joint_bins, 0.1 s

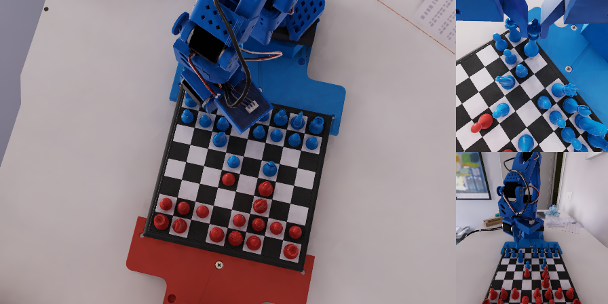R joints 25 -18 63 47 -11, 115 -54 51, -1 1 -100, -76 65 1, 8. Camera 329 11 701, -23 -5 -97, -20 98 0

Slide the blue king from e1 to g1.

131 131 126 127 131 11
